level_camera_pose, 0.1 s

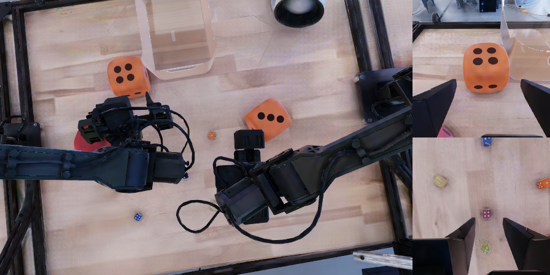R 70 648 -29, -25 97 0, -4 -1 100, 35. L -176 605 133, -16 57 80, 98 2 18, 79. Camera 703, -1 100 9, 100 1 0
R518662243475597500496499600035 L456651283484557580598502518079

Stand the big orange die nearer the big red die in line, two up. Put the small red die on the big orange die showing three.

R518661243475597499496500600033 L456651283484557580598502518080
